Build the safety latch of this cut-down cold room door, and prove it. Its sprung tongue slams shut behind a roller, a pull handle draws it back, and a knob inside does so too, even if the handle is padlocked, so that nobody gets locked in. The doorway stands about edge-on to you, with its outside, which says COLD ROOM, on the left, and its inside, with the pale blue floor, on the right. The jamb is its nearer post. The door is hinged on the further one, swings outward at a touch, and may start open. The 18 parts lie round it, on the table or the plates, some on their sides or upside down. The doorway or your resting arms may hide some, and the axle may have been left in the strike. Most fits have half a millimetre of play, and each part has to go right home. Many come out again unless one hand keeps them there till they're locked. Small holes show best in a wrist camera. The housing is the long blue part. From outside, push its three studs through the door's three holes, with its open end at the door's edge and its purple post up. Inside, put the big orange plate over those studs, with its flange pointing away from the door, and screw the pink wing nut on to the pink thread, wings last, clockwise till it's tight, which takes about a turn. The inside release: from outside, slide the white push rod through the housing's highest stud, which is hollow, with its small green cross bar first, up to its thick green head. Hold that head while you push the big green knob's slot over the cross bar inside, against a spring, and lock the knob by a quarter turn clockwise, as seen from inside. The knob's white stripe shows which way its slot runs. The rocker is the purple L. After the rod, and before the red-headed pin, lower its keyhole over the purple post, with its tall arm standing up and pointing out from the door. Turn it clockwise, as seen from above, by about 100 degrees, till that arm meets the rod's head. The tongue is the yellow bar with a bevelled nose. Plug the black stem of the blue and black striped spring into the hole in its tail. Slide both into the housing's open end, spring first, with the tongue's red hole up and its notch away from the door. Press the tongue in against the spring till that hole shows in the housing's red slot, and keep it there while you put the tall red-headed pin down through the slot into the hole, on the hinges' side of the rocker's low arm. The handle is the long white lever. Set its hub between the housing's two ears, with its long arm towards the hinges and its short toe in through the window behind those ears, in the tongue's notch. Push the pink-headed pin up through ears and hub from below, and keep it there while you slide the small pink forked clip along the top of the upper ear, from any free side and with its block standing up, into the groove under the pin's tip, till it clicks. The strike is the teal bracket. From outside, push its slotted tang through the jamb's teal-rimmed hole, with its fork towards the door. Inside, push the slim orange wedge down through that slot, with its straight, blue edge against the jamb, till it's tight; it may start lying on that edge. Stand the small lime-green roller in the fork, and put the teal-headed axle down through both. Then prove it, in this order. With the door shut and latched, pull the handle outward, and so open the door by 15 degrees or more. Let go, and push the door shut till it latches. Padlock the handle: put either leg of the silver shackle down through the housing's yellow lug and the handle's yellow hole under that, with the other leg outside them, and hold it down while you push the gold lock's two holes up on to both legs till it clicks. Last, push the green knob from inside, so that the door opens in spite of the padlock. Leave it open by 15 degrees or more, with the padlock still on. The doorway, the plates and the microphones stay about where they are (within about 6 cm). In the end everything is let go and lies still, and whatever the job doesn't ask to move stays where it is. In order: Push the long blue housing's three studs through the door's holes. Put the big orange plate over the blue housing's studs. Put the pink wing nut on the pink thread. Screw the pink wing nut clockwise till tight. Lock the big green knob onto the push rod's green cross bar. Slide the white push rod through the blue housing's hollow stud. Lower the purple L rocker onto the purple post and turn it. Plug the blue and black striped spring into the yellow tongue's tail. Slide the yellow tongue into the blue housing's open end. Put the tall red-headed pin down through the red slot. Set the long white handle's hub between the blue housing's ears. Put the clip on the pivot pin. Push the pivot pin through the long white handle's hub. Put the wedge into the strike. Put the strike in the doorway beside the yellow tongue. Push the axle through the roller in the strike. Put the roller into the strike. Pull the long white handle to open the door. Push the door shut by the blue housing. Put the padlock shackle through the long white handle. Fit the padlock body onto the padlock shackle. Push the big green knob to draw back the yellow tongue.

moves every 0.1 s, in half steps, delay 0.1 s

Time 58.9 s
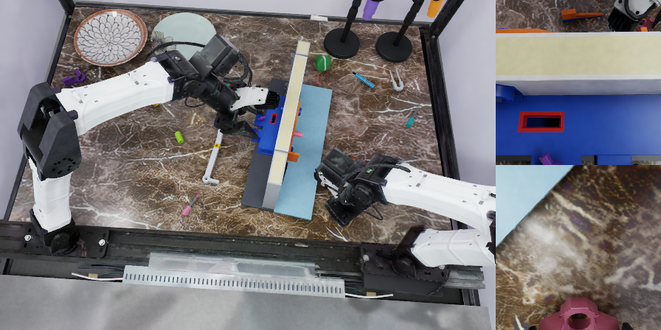C567 R565727314498600502582500558047 L514693355569571486479500402059

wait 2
R506472490496496498490
R509446480490492498490
R494432490495486514490
R474424505500482534490
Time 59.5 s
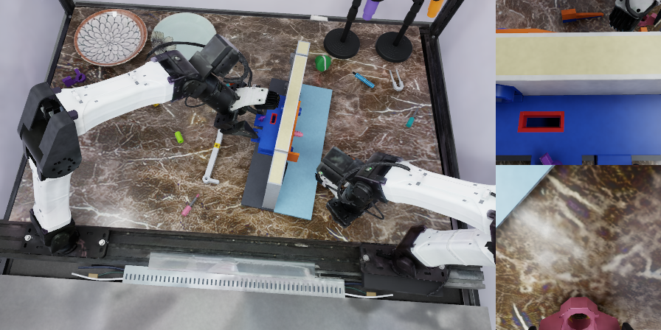C567 R567725313501600499581500558047 L514693355569571486479500402059

R471440521508482546490
R471454529514482549490
R472464533520478549490
R470470532527472551490
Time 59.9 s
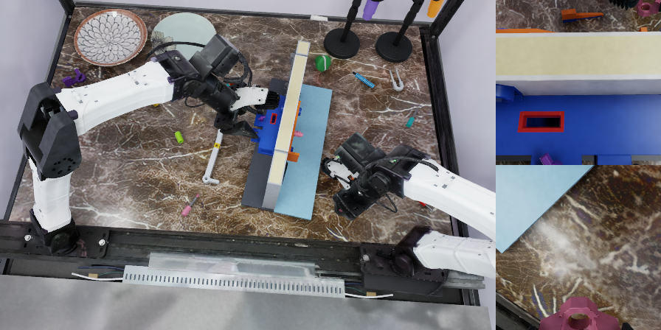C567 R565717316484599501579512560047 L514693355569571486479500402059

R469474530530466549490
R468472532536464546490
R466470534542462544490
R464470534546462542490
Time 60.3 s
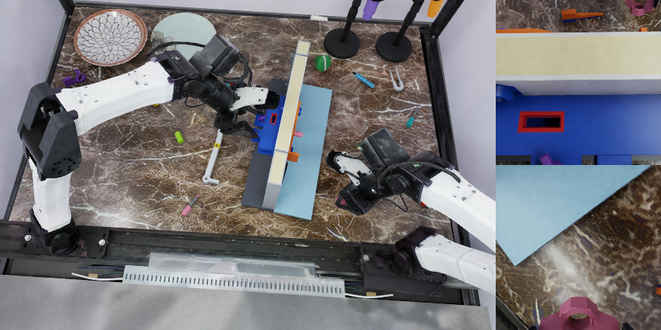C567 R565715320465593509571520568047 L514693355569571486479500402059

R466468536548462540490
R466466536550462538490
R466464538554462535490
R466462536558460533490
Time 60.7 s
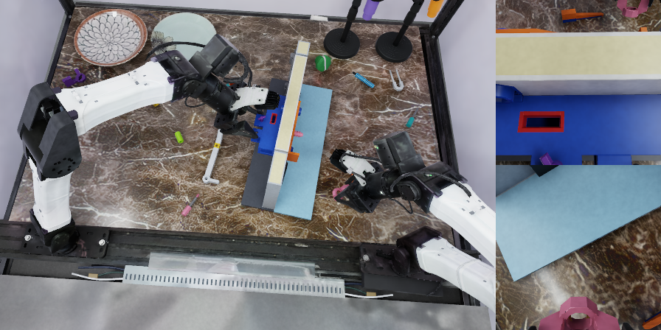C567 R563713324451585519560517578047 L514693355569571486479500402059

R466458534560460531490
R466456534562460529490
R466456534563460525490
R468456532565462523490
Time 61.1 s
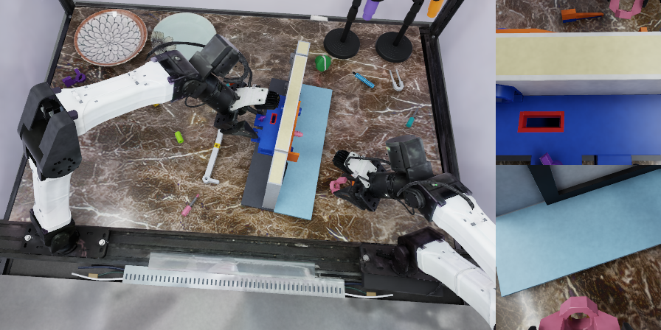C567 R562712328439574528548506588047 L514693355569571486479500402059

R470454532565462521490
R472452531567464521490
R472452531567464519490
R471454527569464517490
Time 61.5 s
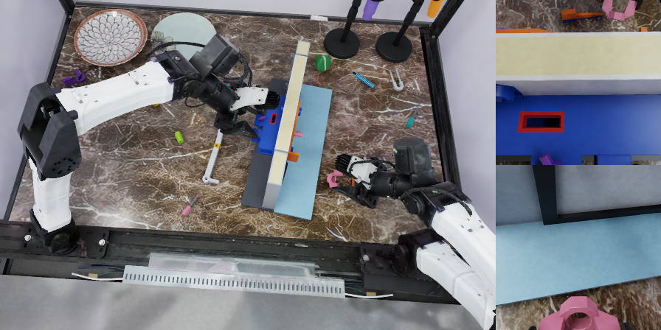C567 R560710331431563535537488592047 L514693355569571486479500402059

R471452527571464515490
R473450527571464513490
R475448527573464512490
R475446525575464510490
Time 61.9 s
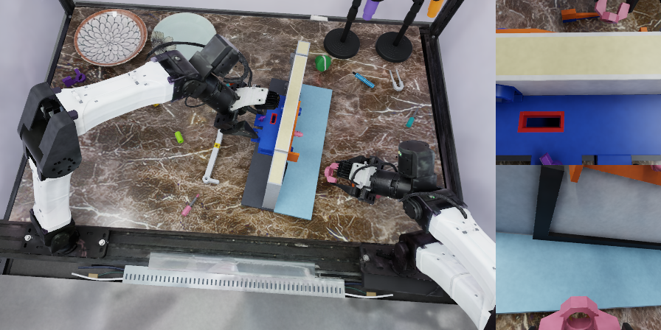C567 R558708334424551541527467591047 L514693355569571486479500402059

R477448521575466508490
R477446519576466508490
R479444519576466506490
R479446519576466506490
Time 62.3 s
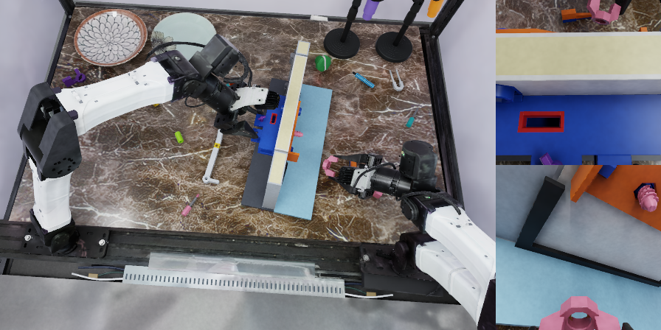C567 R557706338419540543517446583047 L514693355569571486479500402059

R479446517576468504490
R479446515578468504490
R481444513578468502490
R483440513580470502490
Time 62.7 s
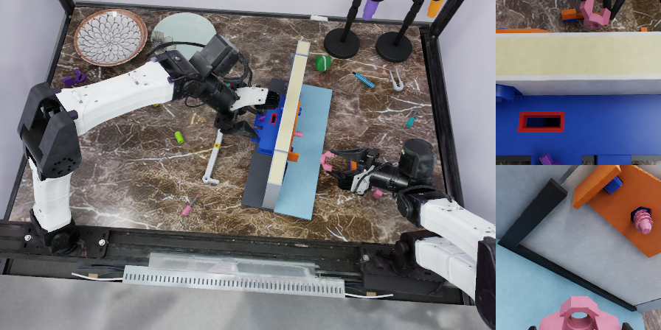C567 R556706341414530541508429570047 L514693355569571486479500402059

R485442511580470502490
R484446509580470500490
R484448507580470500490
R484446505580470500490
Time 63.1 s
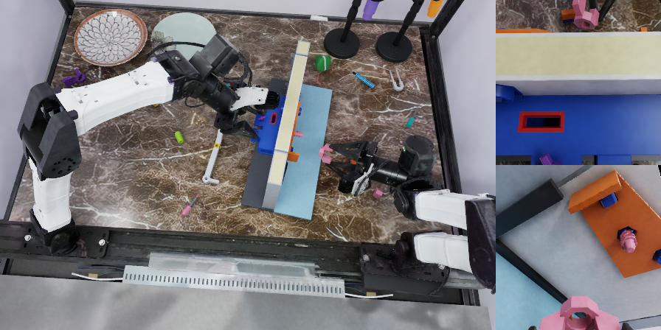C567 R555704344410521539502414551047 L514693355569571486479500402059

R484444507582472498490
R486442507582472498490
R487438511584472498490
R487440515584472498490
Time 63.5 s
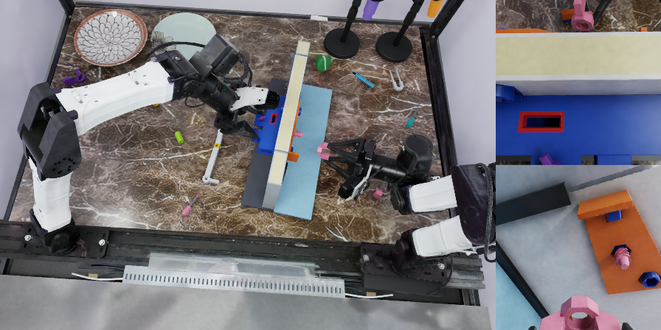C567 R553703345407513533496404528047 L514693355569571486479500402059

R489444511580474498490
R488446505576476498490
R490452502566480499490
R492456502558482499490
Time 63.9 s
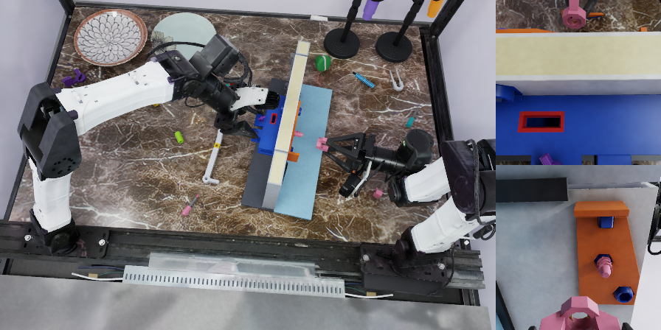C567 R552700347404506527494400501047 L514693355569571486479500402059

R490462502548486498490
R488466505542488498490
R480470507534492498490
R474474509528494501490
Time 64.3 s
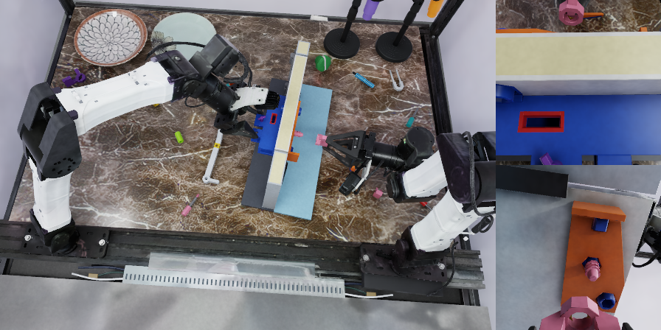C567 R552697348403503524493401486047 L514693355569571486479500402059

R476478507522494501490
R474480505518496501490
R476476507518498501490
R474476507518498501490
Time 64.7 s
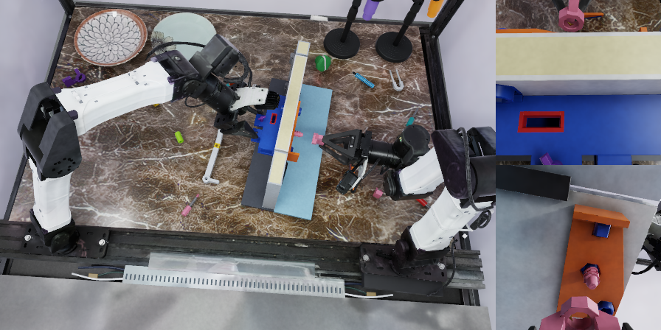C567 R549698349402503521494402483047 L514693355569571486479500402059

R474476507516498501490
R474478507516498501490
R480480507514498501490
R486482507512500501490
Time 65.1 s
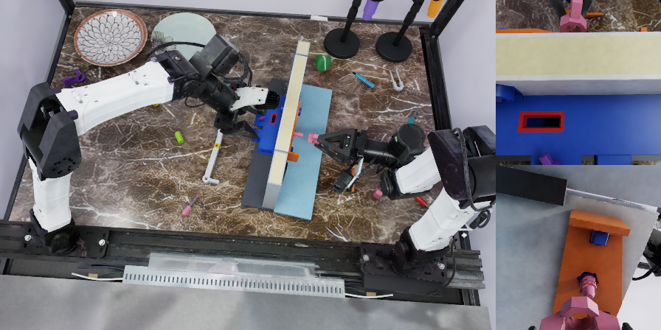C567 R546697349402502520494402481047 L514693355569571486479500402059

R490482506512500501490
R490482504512500501490
R490482504512500501490
R490482504512498501490
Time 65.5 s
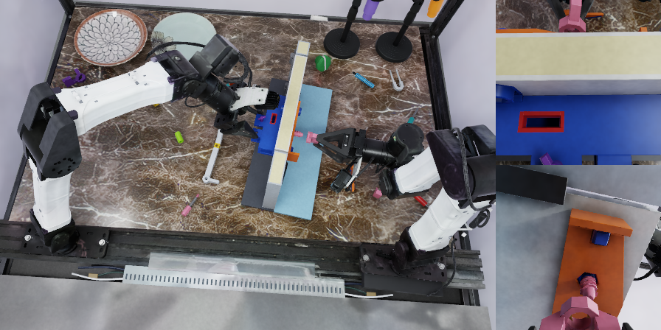C567 R546697349402502521494402480047 L514693355569571486479500402059

R492482502512498501490
R496484502510500502490
R498488500508500502490
R500492500
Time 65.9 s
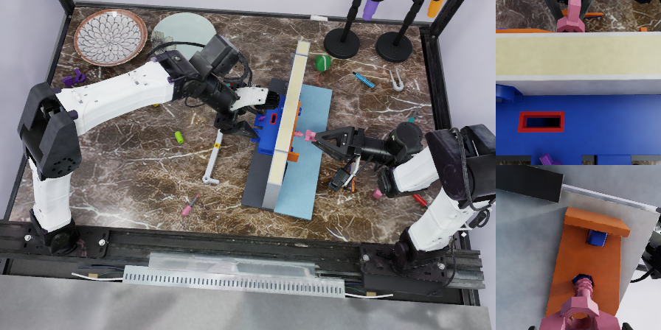C567 R545696350402501520494403477047 L514693355569571486479500402059

R500494500
hold
hold
hold
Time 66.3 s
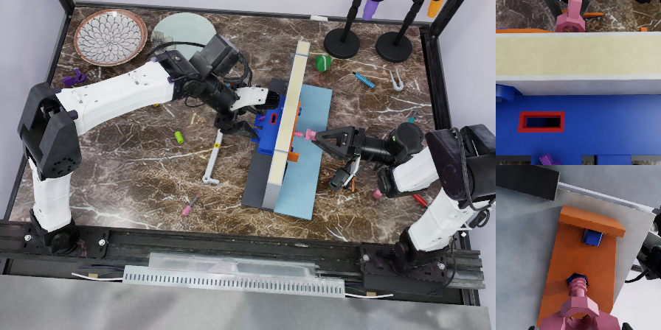C567 R545695350402500520494403475047 L514693355569571486479500402059

hold
R500502498498500498490
R498506496496498498490
R498504496
R496504494
R496502494
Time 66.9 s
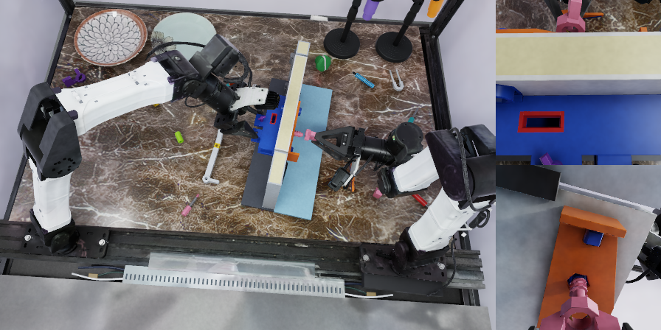C567 R545695350402501520494403475047 L514693355569571486479500402059

R496500496
hold
hold
hold
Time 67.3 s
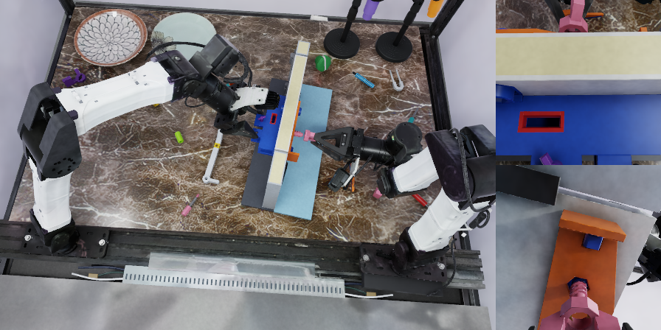C567 R544695349402501519494403476047 L514693355569571486479500402059

hold
R496500500
R494504502
R494504502
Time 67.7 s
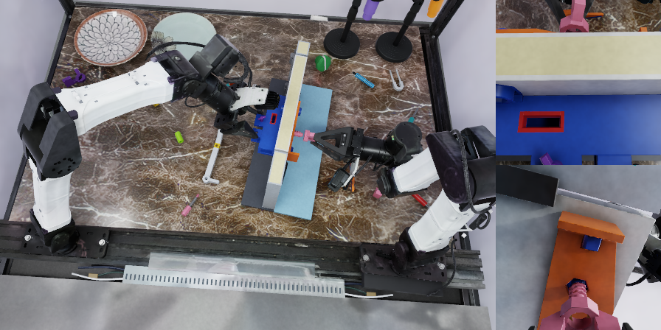C567 R544695349402501519494403476047 L514693355569571486479500402059

R494504502
R494504502
R492504502
R494504504
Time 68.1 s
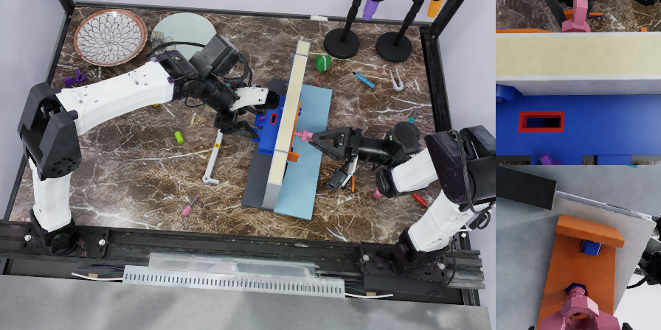C567 R543695349402501519494403475047 L514693355569571486479500402059

R496502506500500500490
R498502504
R498502502
hold
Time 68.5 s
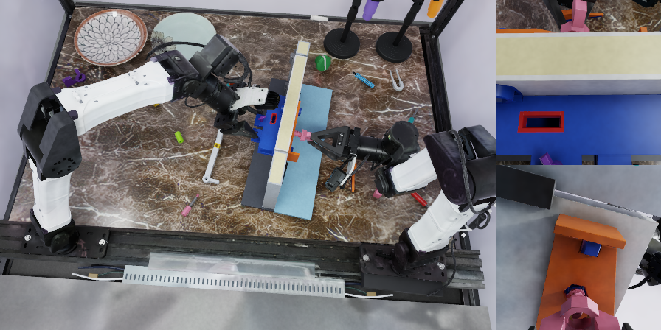C567 R542695349402501519494403476047 L514693355569571486479500402059

hold
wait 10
R498502502
R496502504
R494502504
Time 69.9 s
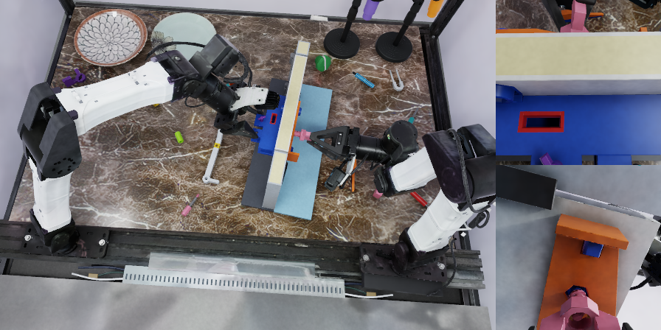C567 R542695350402501518494403476047 L514693355569571486479500402059

R492500504
R494500502
hold
hold
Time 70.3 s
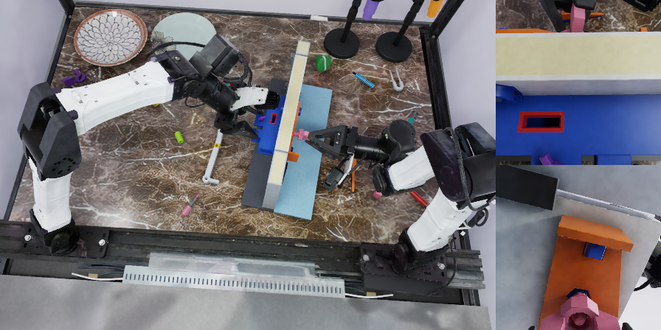C567 R541695350402501518494403475047 L514693355569571486479500402059

hold
R492500502
R486500505
R486500505
R488500505456500508490
R488500505413500516490
R488500505371500524490
R488500505349500529490
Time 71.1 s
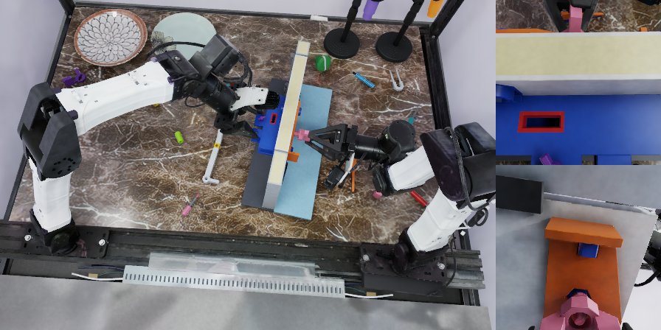C567 R541695350402501518498400493047 L514693355569571486479500402059

R488500505337500532490
R488502505331500532490
R488502505327500533490
R488502505327498533490
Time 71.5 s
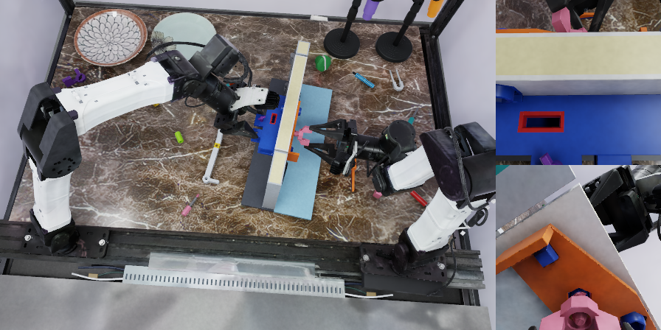C567 R541694350402500518511419558047 L514693355569571486479500402059

R488504503325498533490
R488504503325498533490
R490506500325498533490
R490506498325496533490
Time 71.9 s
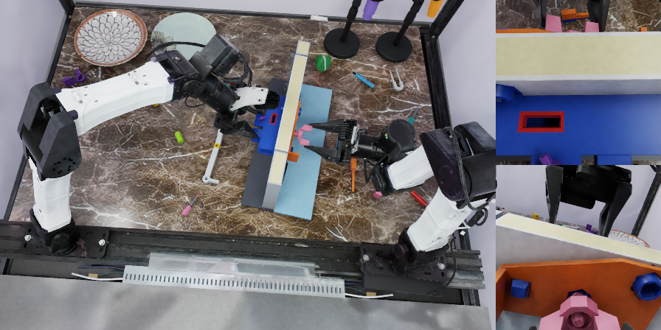C567 R541694351402499520520484597047 L514693355569571486479500402059

R490506498325496533490
R490506496325496533490
R492506496325496535490
R492506494327494535490
